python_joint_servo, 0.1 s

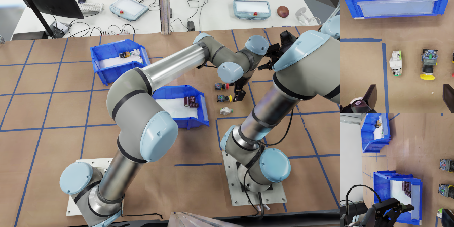R joints 45 -77 97 -59 -52 -63, 471 -419 257, 0 87 -50, 0 -50 -87, 87. L joints -142 -131 -61 -78 91 -141, 370 -308 166, 0 1 -100, 100 0 0, 87. Camera -127 18 952, 46 -1 -89, -6 -100 -2
right.servo_j([0.790, -1.345, 1.685, -1.034, -0.905, -1.097])
right.gripper.move(0.087)
left.servo_j([-2.477, -2.281, -1.065, -1.366, 1.582, -2.463])
left.gripper.move(0.087)

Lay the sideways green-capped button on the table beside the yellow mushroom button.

finish()
